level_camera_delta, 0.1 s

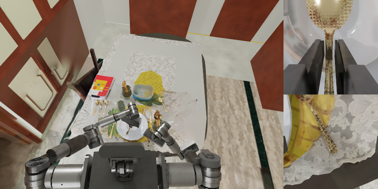R 116 1221 407, -1 97 25, 84 14 -52, 79. L -53 1264 525, -4 100 -8, 91 1 -41, 9. Camera 1316, 2 83 55, 100 -3 0

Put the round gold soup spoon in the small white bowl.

R500500500500500500501 L502501498500500499515
